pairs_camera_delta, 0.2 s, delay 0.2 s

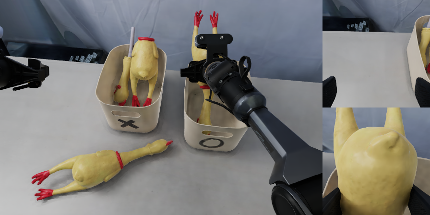R 136 -107 700, 6 -22 97, 100 -1 -7, 72. L -300 -83 546, 9 -21 97, 99 9 -8, 88. Camera 651, 0 -61 -79

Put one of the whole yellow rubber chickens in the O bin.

R: position x=+0 y=+0 z=+0 rotation rx=+0.1 ry=-0.1 rz=+0.0 grip=+19 | L: position x=+0 y=+0 z=+0 rotation rx=+0.0 ry=-0.1 rz=+0.1 grip=+1
